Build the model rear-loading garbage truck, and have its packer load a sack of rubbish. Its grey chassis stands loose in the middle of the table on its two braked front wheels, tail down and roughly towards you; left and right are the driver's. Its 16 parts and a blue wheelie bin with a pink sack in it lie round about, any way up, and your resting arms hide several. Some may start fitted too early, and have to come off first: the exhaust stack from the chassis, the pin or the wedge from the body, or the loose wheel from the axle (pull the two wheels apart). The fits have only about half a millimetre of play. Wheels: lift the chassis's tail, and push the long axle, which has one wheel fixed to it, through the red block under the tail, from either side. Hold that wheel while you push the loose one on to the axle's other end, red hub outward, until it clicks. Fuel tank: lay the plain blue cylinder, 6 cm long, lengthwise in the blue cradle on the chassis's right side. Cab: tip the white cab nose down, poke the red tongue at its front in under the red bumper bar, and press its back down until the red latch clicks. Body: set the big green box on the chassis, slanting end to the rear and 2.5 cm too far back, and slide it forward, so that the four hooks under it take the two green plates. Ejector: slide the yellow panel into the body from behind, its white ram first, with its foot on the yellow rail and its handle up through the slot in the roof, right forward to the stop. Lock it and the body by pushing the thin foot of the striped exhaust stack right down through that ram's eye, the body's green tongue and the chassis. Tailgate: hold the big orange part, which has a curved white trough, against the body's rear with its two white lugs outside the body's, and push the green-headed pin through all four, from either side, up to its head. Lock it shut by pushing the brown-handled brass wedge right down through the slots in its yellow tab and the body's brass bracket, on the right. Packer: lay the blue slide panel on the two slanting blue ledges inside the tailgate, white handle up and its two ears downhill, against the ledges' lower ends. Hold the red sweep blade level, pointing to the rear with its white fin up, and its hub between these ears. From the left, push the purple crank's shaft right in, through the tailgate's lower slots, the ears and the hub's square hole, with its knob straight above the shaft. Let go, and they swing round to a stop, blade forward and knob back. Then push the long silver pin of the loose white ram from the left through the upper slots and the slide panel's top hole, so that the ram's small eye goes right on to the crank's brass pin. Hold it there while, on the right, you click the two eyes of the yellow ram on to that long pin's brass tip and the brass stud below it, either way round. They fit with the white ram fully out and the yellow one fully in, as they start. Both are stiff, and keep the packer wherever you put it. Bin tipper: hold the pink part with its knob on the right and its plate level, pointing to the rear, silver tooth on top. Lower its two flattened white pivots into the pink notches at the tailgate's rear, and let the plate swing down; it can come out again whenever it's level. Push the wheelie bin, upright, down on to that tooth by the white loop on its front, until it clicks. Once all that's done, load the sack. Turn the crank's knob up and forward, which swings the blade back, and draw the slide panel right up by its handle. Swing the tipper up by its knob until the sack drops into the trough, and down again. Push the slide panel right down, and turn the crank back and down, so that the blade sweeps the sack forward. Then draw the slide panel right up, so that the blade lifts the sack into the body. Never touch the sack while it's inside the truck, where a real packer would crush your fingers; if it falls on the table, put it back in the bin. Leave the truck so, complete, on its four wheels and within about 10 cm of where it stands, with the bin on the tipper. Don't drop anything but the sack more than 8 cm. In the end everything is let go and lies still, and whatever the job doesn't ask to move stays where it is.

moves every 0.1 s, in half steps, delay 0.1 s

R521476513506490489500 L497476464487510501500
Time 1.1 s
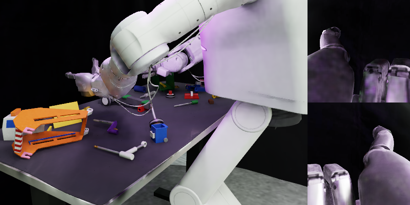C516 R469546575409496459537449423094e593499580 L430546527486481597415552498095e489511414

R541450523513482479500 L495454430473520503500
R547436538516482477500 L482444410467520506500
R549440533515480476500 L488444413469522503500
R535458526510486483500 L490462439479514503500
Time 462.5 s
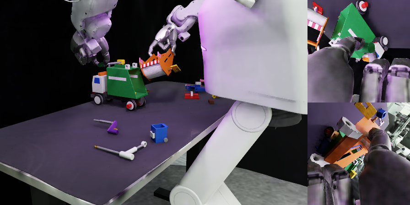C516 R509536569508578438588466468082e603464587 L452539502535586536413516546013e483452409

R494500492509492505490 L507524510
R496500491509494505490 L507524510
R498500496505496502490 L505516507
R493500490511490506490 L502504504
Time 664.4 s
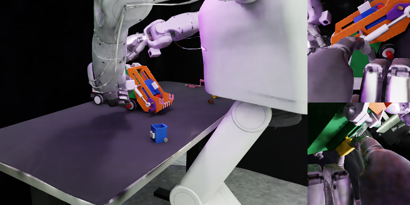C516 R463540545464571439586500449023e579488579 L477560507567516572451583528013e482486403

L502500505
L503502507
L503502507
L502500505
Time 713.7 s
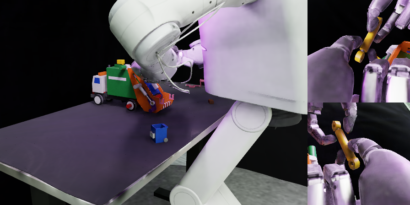C516 R490528524425475439561439449011e608511577 L487530518509458590463583542021e493505392

L509510490
L509508491
L508508492
L506506493
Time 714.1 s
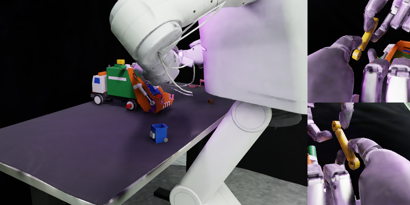C516 R490528524425475439561439449011e608511577 L489531516509458590463583542021e494505391

L506506493e513512490
L507506495e515514489
L507508495
L507504495
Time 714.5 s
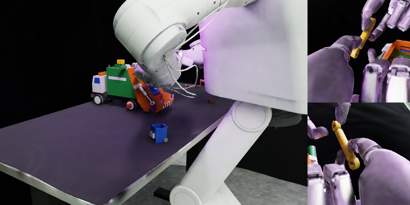C516 R490528524425475439561439449011e608511577 L490533515509458590463583542021e496507389

L505504496
L505506496
L505504496
L505504496
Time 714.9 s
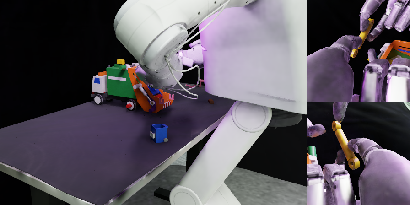C516 R490528524425475439561439449011e608511577 L491533514509458590463583542021e497507389

L505504496e514510492
L505504496e516512491
L507508495
L505506496
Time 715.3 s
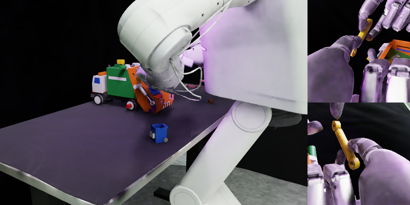C516 R490528524425475439561439449011e608511577 L492534513509458590463583542021e498508388

L505504496
hold
hold
hold
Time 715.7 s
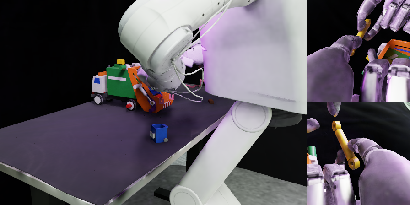C516 R490528524425475439561439449011e608511577 L492535513509458590463583542021e498508387

hold
L489500494493504503516
L478500490486508508516
L473498488485510511508
L481498491491506509500
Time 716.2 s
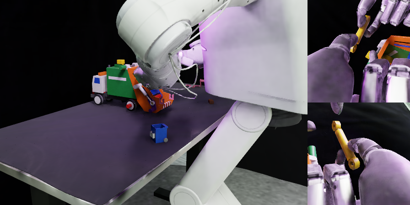C516 R490528524425475439561439449011e608511577 L489535511516466593461584537035e498504385

L481498491492504508500
L478500490490506507500
L473500488490508507500
L473498488490508507500
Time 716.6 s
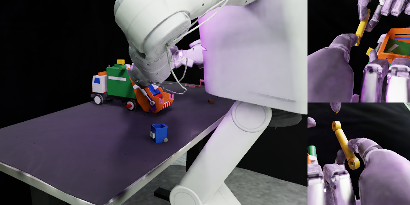C516 R490528524425475439561439449011e608511577 L485535509522473594458585534035e497500383

L478498490492504506500
L482508493493504505500
L484520494493504505500
L484522494493504505500
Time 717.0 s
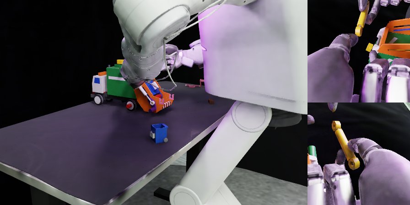C516 R490528524425475439561439449011e608511577 L480537507526480594456585530035e497497382

L486522493493504505500
L486522493493504505500
L492524497
L497526499
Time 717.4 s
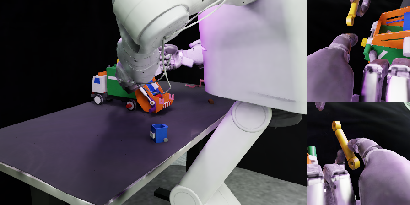C516 R490528524425475439561439449011e608511577 L478542506529484594454584528035e496498383

L500528500
L501528502
L501528502498502501500
L500526500
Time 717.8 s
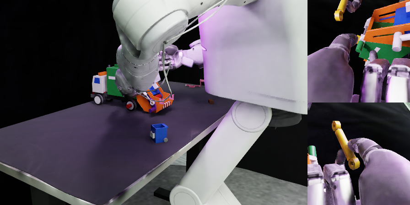C516 R490528524425475439561439449011e608511577 L478548506529485594454584528035e496500384

L500524500
L501516502
L501514502
L500516500
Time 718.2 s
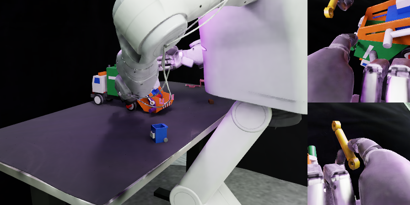C516 R490528524425475439561439449011e608511577 L478552506530485594454584528035e496502386

L502518499
L500516500
L500514500
L500512500
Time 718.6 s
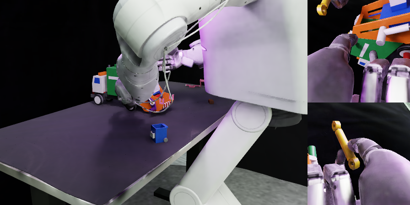C516 R490528524425475439561439449011e608511577 L478555506530485594454584528035e496504387

L500512500
L501510502498500501500
L501510502
L500508500
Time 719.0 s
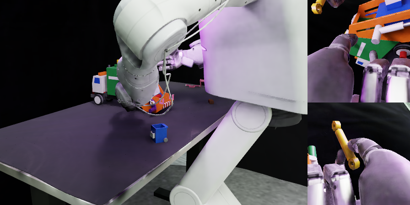C516 R490528524425475439561439449011e608511577 L478557506530486594454584527035e496505387

L500508500
L500508500
L500508500
L500508500
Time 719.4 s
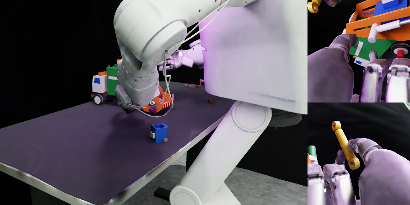C516 R490528524425475439561439449011e608511577 L478559506530486594454584527035e496505388

L500508500
L500506500
L500506500
L501508502
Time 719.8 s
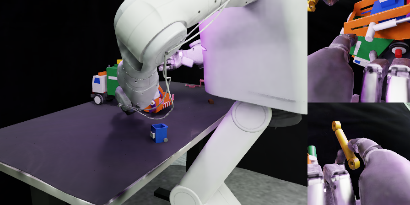C516 R490528524425475439561439449011e608511577 L478560506530486594454584527035e496506389

L501508502
L500506500
hold
hold
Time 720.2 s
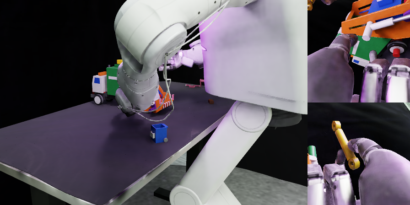C516 R490528524425475439561439449011e608511577 L478561506530486594454584527035e496507389

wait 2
L502500504
L502500505
L503500507
L503498507
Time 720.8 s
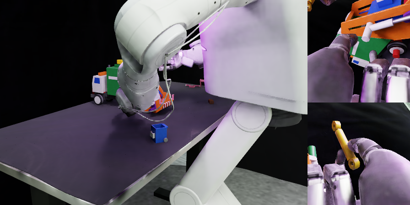C516 R490528524425475439561439449011e608511577 L478561507530486594454584527035e496507390

L502498505
L502500505500502500500
L501500508
L501498508
